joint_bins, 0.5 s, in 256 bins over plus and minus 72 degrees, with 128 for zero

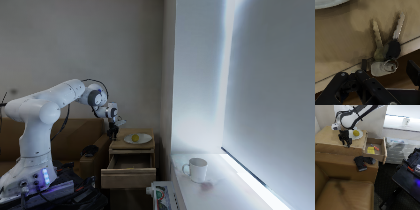R joints 19 67 14 -62 -15 128 -72, 673 352 211, -1 0 -100, -97 -25 1, 66. Camera -200 -848 732, 79 60 -13, 61 -79 2

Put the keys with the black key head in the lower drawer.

128 128 128 128 128 128 128 175
